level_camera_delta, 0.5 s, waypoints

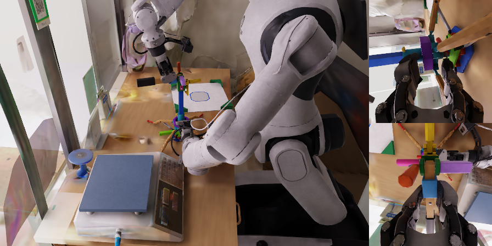R -55 552 1063, 32 95 4, 22 -3 -97, 24. L -7 759 1039, -21 18 96, 4 98 -18, 38. Camera 825, 0 58 82, 100 0 0

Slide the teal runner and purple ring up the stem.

R500499500501500500484 L500500506500500500474
